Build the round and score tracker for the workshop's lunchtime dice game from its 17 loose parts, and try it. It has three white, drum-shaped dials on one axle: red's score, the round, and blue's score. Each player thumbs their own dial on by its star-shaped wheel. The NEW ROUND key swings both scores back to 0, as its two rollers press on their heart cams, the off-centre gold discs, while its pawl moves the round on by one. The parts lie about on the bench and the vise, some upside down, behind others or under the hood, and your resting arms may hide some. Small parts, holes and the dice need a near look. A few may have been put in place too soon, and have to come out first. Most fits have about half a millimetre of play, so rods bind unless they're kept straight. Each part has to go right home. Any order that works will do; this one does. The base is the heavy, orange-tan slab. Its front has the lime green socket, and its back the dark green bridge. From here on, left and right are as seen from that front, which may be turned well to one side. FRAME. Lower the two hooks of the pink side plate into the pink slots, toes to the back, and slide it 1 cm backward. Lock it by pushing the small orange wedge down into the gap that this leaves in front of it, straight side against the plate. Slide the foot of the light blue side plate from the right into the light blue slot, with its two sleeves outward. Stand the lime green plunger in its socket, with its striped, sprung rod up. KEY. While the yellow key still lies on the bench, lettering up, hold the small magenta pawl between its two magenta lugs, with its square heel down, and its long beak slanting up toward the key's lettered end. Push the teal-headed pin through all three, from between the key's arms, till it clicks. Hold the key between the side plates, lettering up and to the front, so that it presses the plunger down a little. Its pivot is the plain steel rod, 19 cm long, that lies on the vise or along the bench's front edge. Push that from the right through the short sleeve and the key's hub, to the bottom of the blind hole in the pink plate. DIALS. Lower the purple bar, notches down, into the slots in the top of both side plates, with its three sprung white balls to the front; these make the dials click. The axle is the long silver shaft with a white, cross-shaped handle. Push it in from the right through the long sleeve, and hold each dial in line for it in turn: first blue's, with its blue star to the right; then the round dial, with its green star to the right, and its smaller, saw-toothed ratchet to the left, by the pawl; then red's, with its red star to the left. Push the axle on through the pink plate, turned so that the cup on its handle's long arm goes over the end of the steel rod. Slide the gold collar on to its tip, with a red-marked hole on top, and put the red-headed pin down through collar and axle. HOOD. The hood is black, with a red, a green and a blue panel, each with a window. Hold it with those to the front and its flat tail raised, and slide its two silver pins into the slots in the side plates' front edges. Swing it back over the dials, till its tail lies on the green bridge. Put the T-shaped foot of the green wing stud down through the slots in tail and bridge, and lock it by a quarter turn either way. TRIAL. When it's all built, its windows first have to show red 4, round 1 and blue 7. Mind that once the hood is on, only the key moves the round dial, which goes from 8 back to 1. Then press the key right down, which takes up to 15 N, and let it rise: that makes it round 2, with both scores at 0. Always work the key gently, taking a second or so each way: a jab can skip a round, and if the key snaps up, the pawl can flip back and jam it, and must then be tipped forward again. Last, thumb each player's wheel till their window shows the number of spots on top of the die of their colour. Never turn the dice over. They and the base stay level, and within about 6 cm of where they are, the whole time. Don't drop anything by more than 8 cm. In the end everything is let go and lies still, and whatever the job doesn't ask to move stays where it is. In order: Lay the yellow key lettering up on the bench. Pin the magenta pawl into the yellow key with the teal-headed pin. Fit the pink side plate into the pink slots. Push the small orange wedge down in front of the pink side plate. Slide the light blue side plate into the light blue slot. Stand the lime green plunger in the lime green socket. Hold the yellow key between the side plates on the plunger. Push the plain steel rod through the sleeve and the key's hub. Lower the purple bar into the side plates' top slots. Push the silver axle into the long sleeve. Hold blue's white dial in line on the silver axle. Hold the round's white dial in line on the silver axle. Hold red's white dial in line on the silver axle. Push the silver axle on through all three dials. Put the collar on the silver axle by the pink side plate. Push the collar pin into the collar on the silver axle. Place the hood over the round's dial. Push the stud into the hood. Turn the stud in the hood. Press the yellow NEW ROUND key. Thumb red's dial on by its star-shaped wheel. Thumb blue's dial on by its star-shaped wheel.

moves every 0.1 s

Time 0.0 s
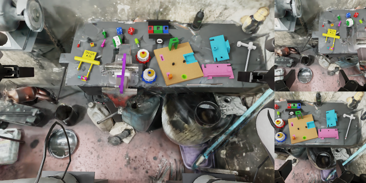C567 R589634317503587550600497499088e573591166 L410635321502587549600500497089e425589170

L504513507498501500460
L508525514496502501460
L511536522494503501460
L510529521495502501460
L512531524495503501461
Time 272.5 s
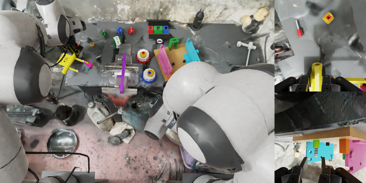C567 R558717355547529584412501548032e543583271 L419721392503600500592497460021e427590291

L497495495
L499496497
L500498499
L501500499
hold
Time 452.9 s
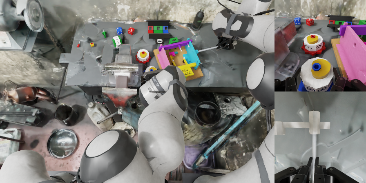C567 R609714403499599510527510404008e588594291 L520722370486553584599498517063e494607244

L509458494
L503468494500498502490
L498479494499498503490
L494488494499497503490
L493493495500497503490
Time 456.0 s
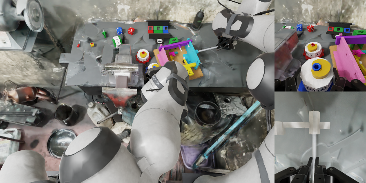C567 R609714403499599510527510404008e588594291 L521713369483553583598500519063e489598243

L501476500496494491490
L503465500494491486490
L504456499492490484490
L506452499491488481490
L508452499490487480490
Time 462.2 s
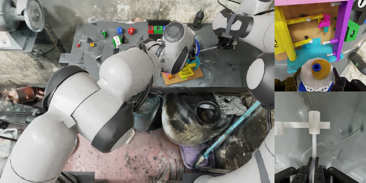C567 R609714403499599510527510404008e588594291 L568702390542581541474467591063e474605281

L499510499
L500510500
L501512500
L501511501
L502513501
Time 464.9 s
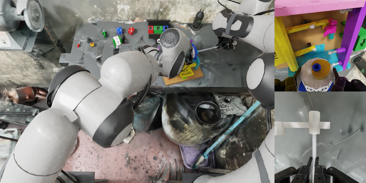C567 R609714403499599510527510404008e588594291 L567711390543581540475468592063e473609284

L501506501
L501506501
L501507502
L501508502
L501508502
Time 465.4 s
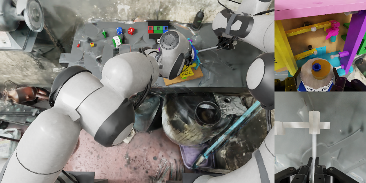C567 R609714403499599510527510404008e588594291 L567713390543581540475469592063e474611285

L502508502
L501506503
L501505504
L500503504
L500502504
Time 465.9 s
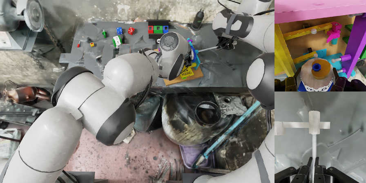C567 R609714403499599510527510404008e588594291 L568716390543581540475469592063e474613286

L500501505
L501500506
L501500505
L501500503
hold
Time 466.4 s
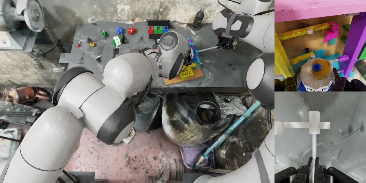C567 R609714403499599510527510404008e588594291 L568716392543581540474468591063e474614286

hold
hold
hold
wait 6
L500501499
R498500499
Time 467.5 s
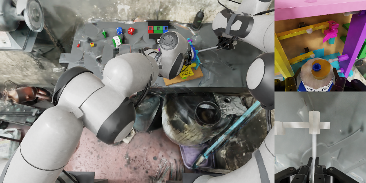C567 R609714403499599510527510404008e588594291 L568716392544580540475468591063e474615287

R495500499
R493500498
R492500497
R492499496
R491499496
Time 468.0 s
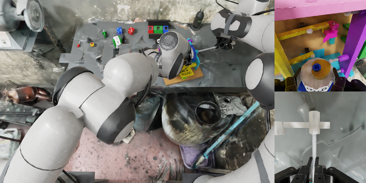C567 R607715403499599510528510405008e587594291 L568716392544581540475468591063e474615287

R491499495
R488499495
R486499494
R484499493
R481499492
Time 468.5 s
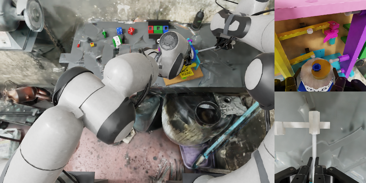C567 R607714403500599511528510405008e587593291 L568716392543581540475468591063e474615287

R479500492
R500500500500500500492
hold
hold
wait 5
R500500499
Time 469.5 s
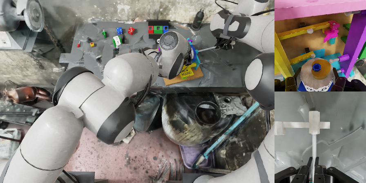C567 R607714403500599511528511405008e587593291 L568716392543581540475468591063e474615287

R501499499500502500492
R498499498
R495499497
R494499497
R491499496
R489499495
R488499495
R485499494
R482499493
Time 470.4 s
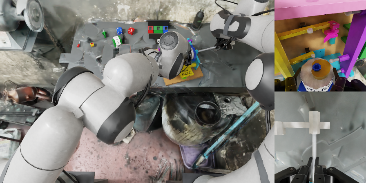C567 R607714403500599511528510405008e587593291 L568716392543581540475468591063e474615287

R481499493
R478499492
R476499491
R475499491
R473500491
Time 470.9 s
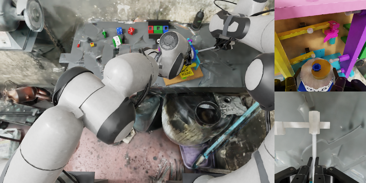C567 R606714402500599511528510404008e587593291 L568716392543581540475468591063e474615287

R500500500500500500492
R500500500
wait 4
R500499499
R498499499
R495499498
R493499497
R491499497
R489499496
R487499495
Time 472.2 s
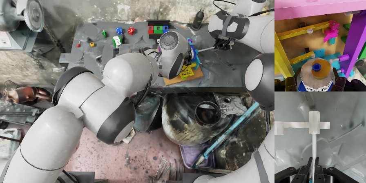C567 R605714402500599511528510405008e586593291 L568716392543581540475468591063e474615287

R485499494
R483499494
R481499493
R478499492
R476499491
R473499491
R471499490
R469500489
R470500489
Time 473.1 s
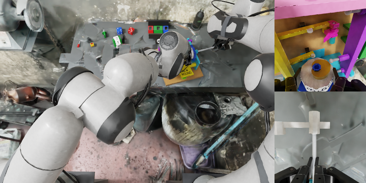C567 R604714402501599511529510405008e586592290 L568716392543581540475468591063e474615287

R472500489
R474500490
R475500490
R476500491
R477500491
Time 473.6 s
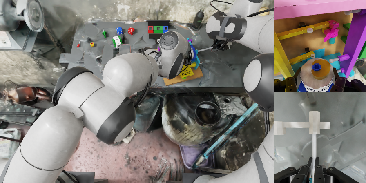C567 R602714402501599511529510405008e585592290 L568716392543581540475468591063e474615287

R477500491
R478500491
R478500491
R479500491
R479500491
R479499491502502501492
R479499491504502502492
R479499492505502502492
R480499492505502503492
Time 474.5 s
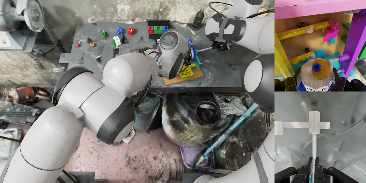C567 R602714401501599513529512405008e585591289 L568716392543581540475468591063e474615287

R481498492506502504492
R481497492506502504492
R482497493505502504492
R483497494504501503492
R484497494503500503492
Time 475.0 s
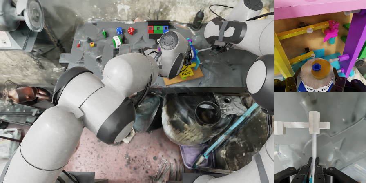C567 R601714401500598517527517405008e585589288 L568716392543581540475468591063e474615287

R485497494502500503492
R485497495502500503492
R486496495
R486496495
R486496495
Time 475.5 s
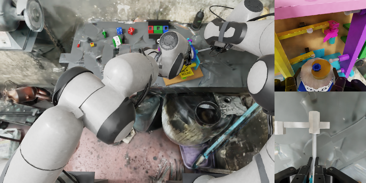C567 R600714401500598519527518405008e585589288 L568716392543581540475468591063e474615287

R486496495
R486496495 L500501499496500499490
R486496495 L500501499492500498490
R486496495 L500501499488500497490
R487496495 L501501499485500495490
R487497495 L501501499484500494490
R487497495 L502501499484500494490
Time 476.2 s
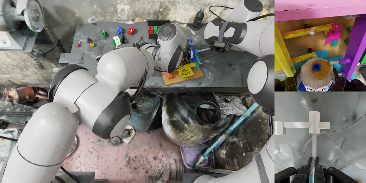C567 R600714401500598519527518405008e585589287 L567716391544585530474480595063e471615289

R488496495 L504501500485501493490
R488496496 L506501501485501493490
R489496496 L507501502485501492490
R490496497 L508501502485501492490
R491496498 L509501503485500491490
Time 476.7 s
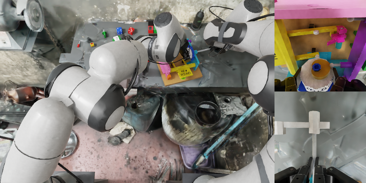C567 R599714400499598519527518405008e585588287 L566716390547587515473498596063e467617293

R491496498 L510501503485500491490
R491496499 L510501503485500491490
R491496499 L510501504484500491490
R492496499 L510501504488500492490
R492496499 L510501504492500493490
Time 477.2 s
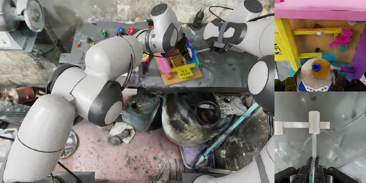C567 R599714400499598519527518405008e585588287 L566716389550587502474513596063e465623297

R492496499 L510501504495499493490
R492496499 L510501504497499494490
R492496499 L510501504497499494490
R492496499 L510501504498499494490
R492496499 L509501504498499495490
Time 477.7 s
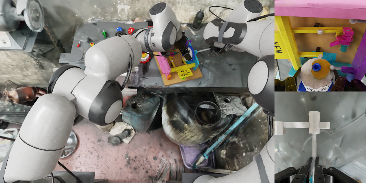C567 R599714400499598519527518405008e585588287 L567716390552585500474517595063e465625297

R492496499 L508501504499500496490
R492496499 L505501503499500497490
R492496499 L503500503
R497496500 L502500503
R500496501 L502500502
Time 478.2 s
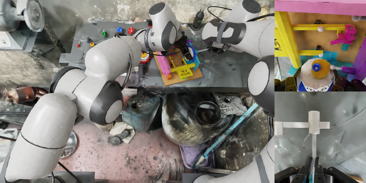C567 R596714399497598519527519406008e585588287 L568717390554584498474519595063e465627298

R503496501 L502500502
R504497502 L502500502
R504497502 L502500502
R504498502 L502500502
R504498502 L502500502
R504498502 L500500501
R503498502 L499500500500500500490
R503498502
R503498502
R503498502 L499500500500501500514
R503498502 L499500500500501501512
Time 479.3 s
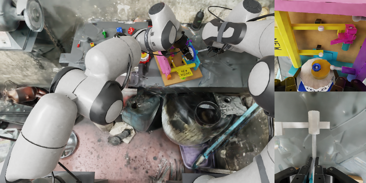C567 R596714399497598519527519406008e585587286 L568717390555584497474520594066e465628298

R502499502 L498500500500501501512
R501499501 L498499501501500501505
R501499501 L498497504
L498496504
L498497504
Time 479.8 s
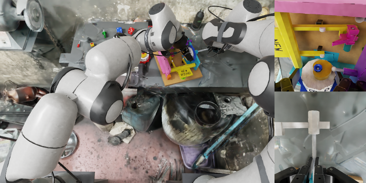C567 R596714399498598519527519406008e584587286 L568717389555584497474521594075e465628298

L497498503
L497499502
L497500501
L497500501
L497498501
L496496500
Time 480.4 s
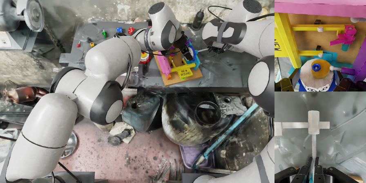C567 R596713399498598519527519406008e584587286 L568717390554584497474520594075e465628298

L491486500
L485478499
L481460498
L477446496
L481456493
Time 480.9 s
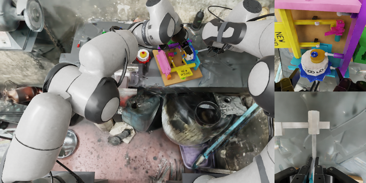C567 R596713399498598519527519406008e584587286 L565705393555584500473517595075e463622298

L485473489
L490491486497501501500
L493503486496501501500
L495506488496501501500
L496503490497501500500
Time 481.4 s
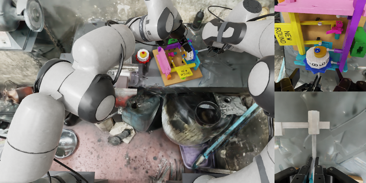C567 R596713399498598519527519406008e584587286 L562701392554584499474518595075e461616297

L497499493
L498496495
L500495496
L501496497
L502498498
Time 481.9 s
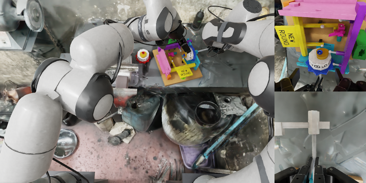C567 R596713399498598519527519406008e584587286 L561701390554584498474519595075e460614296

L502500499
L502501500
L501501501
L501501502
L501501502
L501501502
L501501502
L501501502
L501501502
L501501502
L501501502
L501501502
L501501502
L501501502
L494487503501499501500
R501501501 L487474504502499501500
R500501500 L481463504503499501500
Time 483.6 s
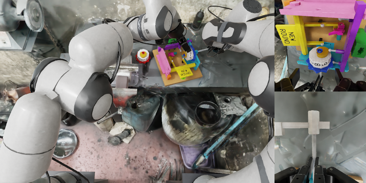C567 R596713399498598519527519406008e584587286 L561698391555584499474519595075e459612296

L470460505503498502500
L460463503503498503500
R499501499 L453469501502499503500
R499502499 L448477500501499504500
R499502499 L446483499501499503500
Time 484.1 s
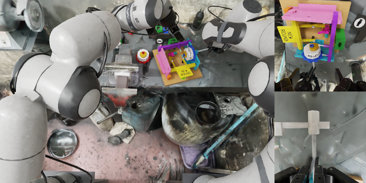C567 R596713399498598519527519406008e584587286 L549686397554584504471514595075e453603294

R498502499500501500492 L446486498501499503500
R498502498 L445489498501499503500
R498503498 L445491499501499503500
R497503498 L446492499501499503500
R497503498 L446495500501499503500
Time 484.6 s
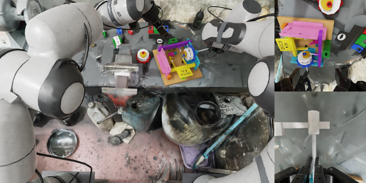C567 R596713399498598520527520406008e584587286 L530683402553584507470512595075e445596293

R498503498 L446496500501499503500
R498503498 L447497500501499503500
R498503498 L447499501
R498503498 L448501501501499502500
R498503498 L448502501
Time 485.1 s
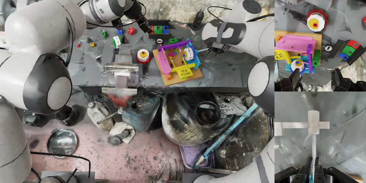C567 R596713399498598520527520406008e584587286 L512684407552585510468509594075e438593292

R498503498 L449505500501499502500
R498503498 L449507501
R498503499 L451508501501499502500
R498503499 L452510501502498502500
R498502499 L453512502502498502500
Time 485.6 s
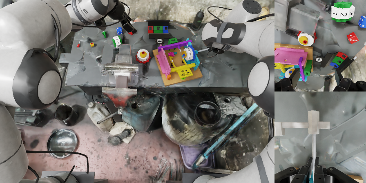C567 R596713399498598520526520405008e584587286 L494688410551585511467507594075e432593293

R498502499 L454514503502498502500
R498502499 L456518504503498502500
R498502499 L458522506503498502500
R498502499 L460526507503498502500
R499502499 L464533509504497502500
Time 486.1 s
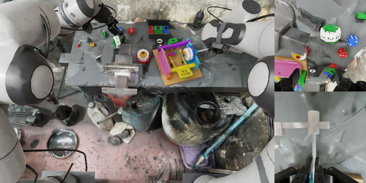C567 R596714399498598520526519405008e584587286 L478695412550585513466505594075e427593294

R499502499 L468537509504497502500
L474537508503497502500
L481534507503498502500
L486529506503498502500
L490524506503498501500
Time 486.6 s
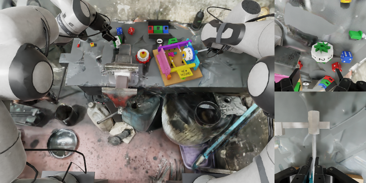C567 R596714399498598520526519405008e584587286 L470708414549586516464503593075e425598298

L492519505503498501500
L494512504502498501500
L495510504
L497508504
L497509504503499501500
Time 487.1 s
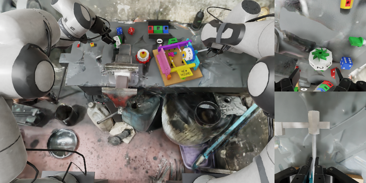C567 R596714399498598520526519405008e584587286 L468713414549586517464502593075e425600299

L497510504503499501500
L497511504502499501500
L498511503
L498508503
L499504504
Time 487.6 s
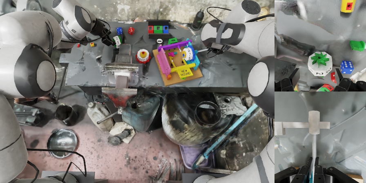C567 R596714399498598519526519405008e584587286 L468717414548586517464502593075e425602300

L499501505502498501500
L499500505503498500500
L499500505
L500500504
hold
